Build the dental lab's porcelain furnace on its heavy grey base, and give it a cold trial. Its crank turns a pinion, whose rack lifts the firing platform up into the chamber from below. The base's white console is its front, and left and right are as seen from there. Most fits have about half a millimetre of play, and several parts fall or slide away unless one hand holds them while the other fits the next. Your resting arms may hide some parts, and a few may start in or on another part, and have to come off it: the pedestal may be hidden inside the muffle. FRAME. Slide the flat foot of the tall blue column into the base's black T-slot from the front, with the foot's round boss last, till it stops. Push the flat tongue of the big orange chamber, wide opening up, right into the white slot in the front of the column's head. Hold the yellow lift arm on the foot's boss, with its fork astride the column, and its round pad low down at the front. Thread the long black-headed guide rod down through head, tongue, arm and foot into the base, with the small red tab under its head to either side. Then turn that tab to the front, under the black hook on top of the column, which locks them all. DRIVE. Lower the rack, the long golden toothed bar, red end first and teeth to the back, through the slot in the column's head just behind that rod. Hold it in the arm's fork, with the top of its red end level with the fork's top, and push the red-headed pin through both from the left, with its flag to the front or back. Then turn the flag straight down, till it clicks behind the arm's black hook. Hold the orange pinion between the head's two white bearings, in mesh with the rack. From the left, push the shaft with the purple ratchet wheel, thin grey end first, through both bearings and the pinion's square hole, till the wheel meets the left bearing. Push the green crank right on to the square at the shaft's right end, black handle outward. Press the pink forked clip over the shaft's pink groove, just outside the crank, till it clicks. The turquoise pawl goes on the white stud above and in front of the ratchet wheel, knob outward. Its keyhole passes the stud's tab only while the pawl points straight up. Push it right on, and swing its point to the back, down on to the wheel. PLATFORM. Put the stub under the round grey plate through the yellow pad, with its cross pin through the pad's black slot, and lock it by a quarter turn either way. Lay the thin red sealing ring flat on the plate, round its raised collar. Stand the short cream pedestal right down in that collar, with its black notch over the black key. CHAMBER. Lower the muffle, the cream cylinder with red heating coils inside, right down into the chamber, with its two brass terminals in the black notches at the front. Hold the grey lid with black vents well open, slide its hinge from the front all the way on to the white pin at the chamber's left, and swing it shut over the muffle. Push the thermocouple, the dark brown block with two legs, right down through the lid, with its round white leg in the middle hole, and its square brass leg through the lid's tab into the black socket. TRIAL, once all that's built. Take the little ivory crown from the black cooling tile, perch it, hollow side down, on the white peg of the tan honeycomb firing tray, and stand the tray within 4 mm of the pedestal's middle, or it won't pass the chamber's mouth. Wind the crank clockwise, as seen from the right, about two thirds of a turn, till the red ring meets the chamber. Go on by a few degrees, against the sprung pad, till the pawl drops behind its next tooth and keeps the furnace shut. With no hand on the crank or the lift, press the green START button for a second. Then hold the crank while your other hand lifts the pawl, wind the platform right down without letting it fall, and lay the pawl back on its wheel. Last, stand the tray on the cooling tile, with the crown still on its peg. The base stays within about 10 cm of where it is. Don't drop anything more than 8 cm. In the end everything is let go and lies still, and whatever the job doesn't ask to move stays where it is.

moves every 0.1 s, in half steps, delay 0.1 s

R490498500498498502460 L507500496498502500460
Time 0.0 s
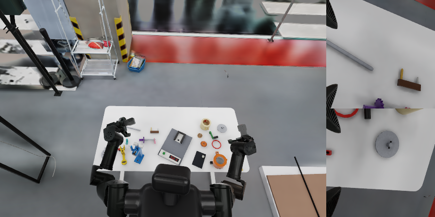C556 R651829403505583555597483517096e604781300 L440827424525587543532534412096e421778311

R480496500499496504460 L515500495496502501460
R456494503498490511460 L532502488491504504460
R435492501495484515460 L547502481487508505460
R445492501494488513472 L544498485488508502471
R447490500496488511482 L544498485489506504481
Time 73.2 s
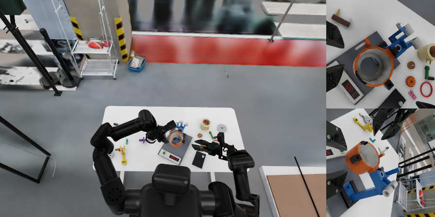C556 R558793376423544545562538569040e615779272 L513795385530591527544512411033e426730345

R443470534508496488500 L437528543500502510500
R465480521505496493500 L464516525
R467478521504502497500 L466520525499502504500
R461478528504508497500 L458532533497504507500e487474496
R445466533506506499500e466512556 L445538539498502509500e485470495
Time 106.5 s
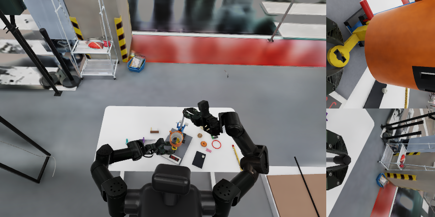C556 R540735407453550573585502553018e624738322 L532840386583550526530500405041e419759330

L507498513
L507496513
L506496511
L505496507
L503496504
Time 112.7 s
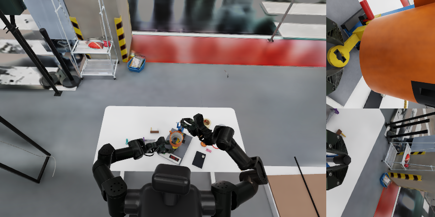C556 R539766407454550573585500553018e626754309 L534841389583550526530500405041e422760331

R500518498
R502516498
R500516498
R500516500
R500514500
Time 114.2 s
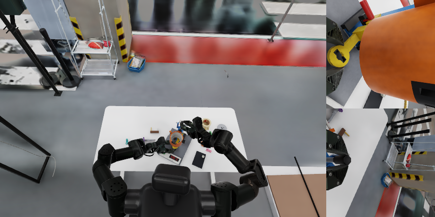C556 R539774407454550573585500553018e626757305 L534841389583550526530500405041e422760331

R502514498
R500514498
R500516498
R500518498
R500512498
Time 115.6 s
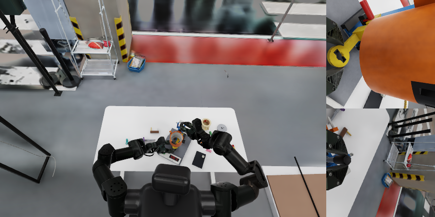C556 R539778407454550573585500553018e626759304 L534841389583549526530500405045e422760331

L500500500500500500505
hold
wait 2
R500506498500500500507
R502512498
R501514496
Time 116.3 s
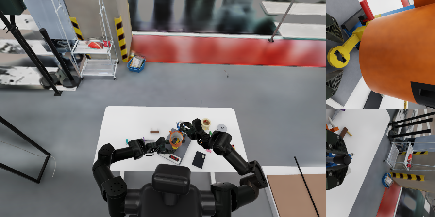C556 R539779407454550573585500553018e626759303 L534841389583549526530500405052e422760331

R500512498
R500514498
R500514498
R500514500
R500514500
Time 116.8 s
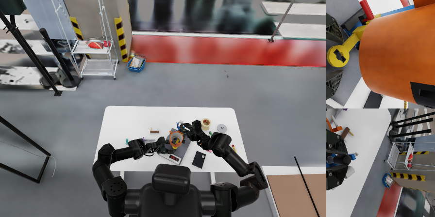C556 R539783406454550573585500553018e626760302 L534841389583550526530500405052e422760331

R500514500
R500514500
R500514500
R500512500
R500512500
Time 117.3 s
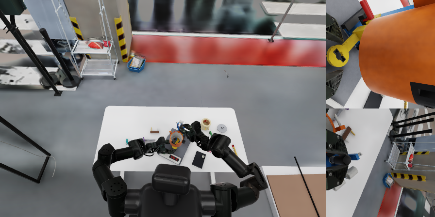C556 R539786406454550573585500553018e626760301 L534841389583550526530500405052e422760331

R500514500
R500514500
R500514500
R500514500
R500514500
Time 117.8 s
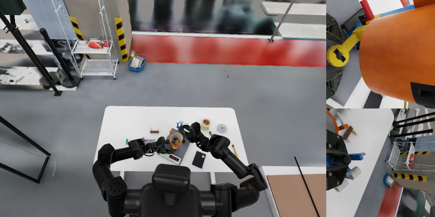C556 R539789406454550573585500553018e626761300 L534841389583550526530500405052e422760331

R500508500
hold
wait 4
R498500500500494498490
R498498502498490498490
R500498502498484500490
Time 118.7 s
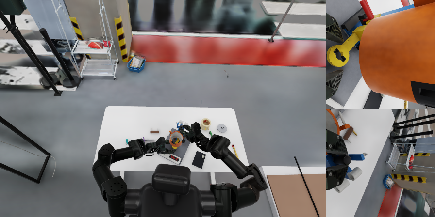C556 R539790407452550572583500555018e626761300 L534841389583549526530500405052e422760331

R500498500500480500490
R500500500500476500490
R500500500500472500490
R502500500500472500490
R502500500500472500490
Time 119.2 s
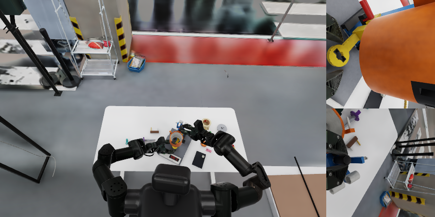C556 R539790407437550560569501572018e629756301 L534841389583549526530500405052e422760331

R500500500500472498490
R500500500500472498490
R500498502500472500490
R500498502500472500490
R498500502500472500490
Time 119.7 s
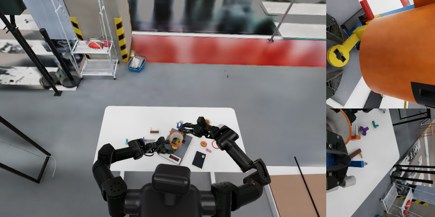C556 R539790406424550541548500588018e628753306 L534841389583549526530500405052e422760331

R498498502502472500490
R498498500500472500490
R498498502500472500490e474510534
R498498502500472500490e470510534
R496498503500472502490
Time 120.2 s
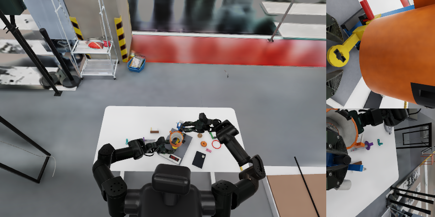C556 R539790406416550519523500597018e624753313 L534841389583549526530500405052e422760331

R496498503500472500490
R496498503500472500490
R496498503500470500490
R496498503500470500490
R496498503500472500490
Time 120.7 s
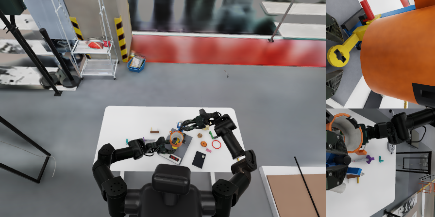C556 R539790405413550496496500600018e614753324 L534841389583549526530500405052e422760331

R496498503500472500490
R496500503500472500490
R495498503500472500490
R495498503500484500490
R495498503
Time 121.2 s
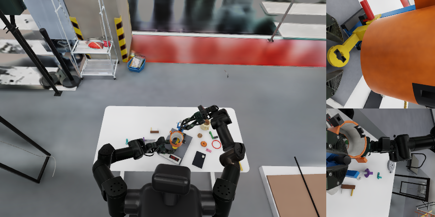C556 R539790405417549475472500596018e600750336 L534841389583549526530500405052e422760331

hold
hold
R500498500500500500514
R500498500500500500512
R498498500500500500510
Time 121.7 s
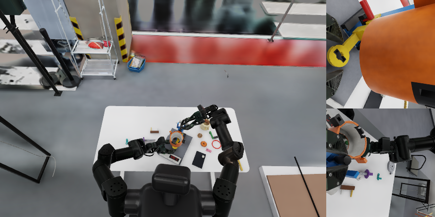C556 R539790405417549474471501596019e599749337 L534841389583549526530500405052e422760331

hold
hold
hold
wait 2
R509492504500500500505 L491496498
R520488506500500500505 L483490495
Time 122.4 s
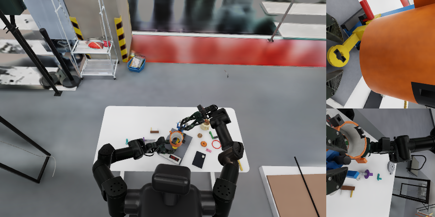C556 R539790405417550474471501596030e599749337 L534841389583549526530500405052e421759330

R541476512504500499500 L462478491
R556468515505500497500 L446468486502502502500
R552472516505500497500 L451474489
R555488499514496489500 L468480502508508509500
R560502482521494484500 L478482511513516516500
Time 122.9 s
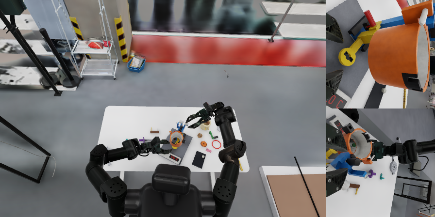C556 R549785407419553475469498595034e600745338 L524835387583550525528502404052e413754328

R555506481517494484500e563486469 L485482517513514514500
R555520471515494483500e564482465 L490486522513514514500
R558522462520490478500 L494492520516518517500
R549516468515492483500 L498490519513514512500
R544520465513494483500 L497490517513514512500
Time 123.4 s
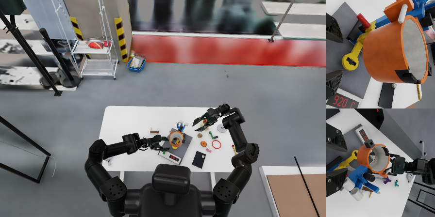C556 R562787401430568480462488591034e615742329 L522832390579558520513516402052e413748331

R544526457518490480500 L493492514513520516500
R541522461515492483500 L496488513511516512500
R539524460513492483500e546476454 L494488520513514512500e506490509
R541528451516490478500e549472448 L491492516513520516500e508490511
R541522459513492481500 L495488517510516510500
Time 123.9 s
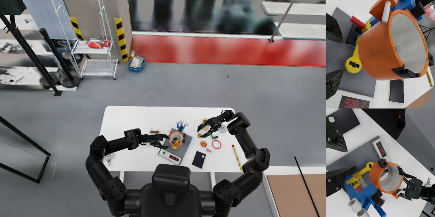C556 R570792392441579485454482587034e626739320 L521831392575565515497525403052e415745335

R537522460515492485500 L496488531512514510500
R539532451518488480500 L492490542515518513500
R536526456513492483500 L493490538512516510500
R537528462515492485500 L503488544513514512500
R545536461521488482500 L511488555516518517500
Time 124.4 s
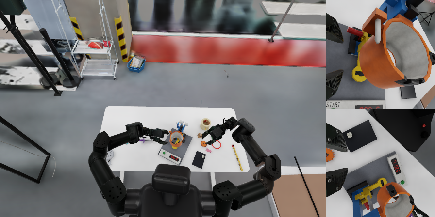C556 R580798382456590493443478579034e635735307 L519828399570570511479534408052e419742339

R538530466513492485500 L515480546513514512500
R541530471514494487500 L519476547513512512500
R550536476520490486500 L525474552516514517500
R550534474516492487500 L530468549515512513500
R551534478514492489500 L515482526507506507500
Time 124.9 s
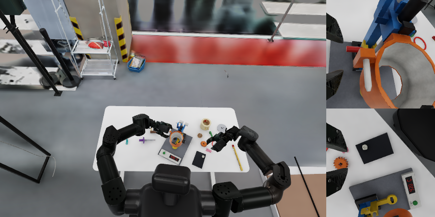C556 R591807375470595508433473569034e641729294 L525823412561579510461541418052e431738345

R557536479516490489500 L498498509
R563540477516492487500 L496502501
R560538474516488487500
R561540470514486489500
R563540469514486489500
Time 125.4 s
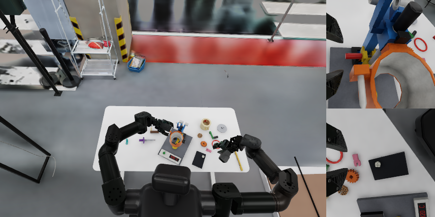C556 R605816371478595521423470557034e643724285 L525822414559580511459542419052e434737347

R540526478507492493500
R535526473504490491500
R541534470512482489500
R545538461510484490500
R550536462510484488500
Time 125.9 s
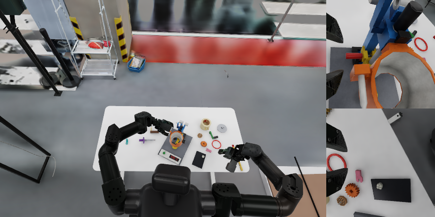C556 R616824365483594529415471543034e644720278 L525822414559580511459542419052e434737347

R557536466512482487500
R553534467510484488500
R556528473509488486500
R562524473511486486500
R568526470511486486500
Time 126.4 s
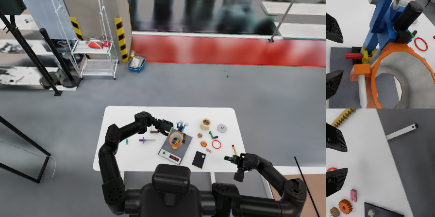C556 R628830360488592537407476528034e644716273 L525822414559580511459542419052e434737347

R542518477504494491500
R544514477504492489500
R559510478509484486500
R567514466507484484500e496478493
R562510463505484485500e497476495
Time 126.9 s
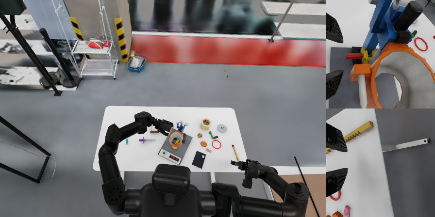C556 R642834355493589545402486513034e643713269 L525822414559580511459542419052e434737347

R551508461506482487500
R548504466504484489500
R533506473501490494500
R524502479501492494500
R518500476501490494500
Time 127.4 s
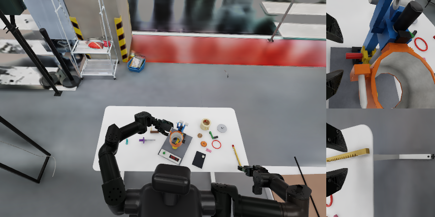C556 R653835349495587549400495499034e643709267 L525822414559580511459542419052e434737347

R520500476501490496500
R517500480501492496500
R515502483501494496500
R513502483500494498500
R515502483499494496500
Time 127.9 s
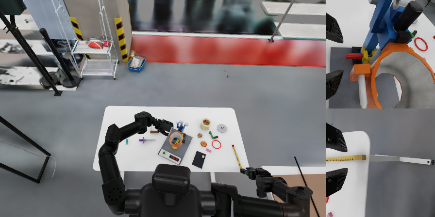C556 R656835345494586550400499490034e642708266 L525822414559580511459542419052e434737347

R515500485501494496500
R510500488
R506502491
R503500495
R503500495
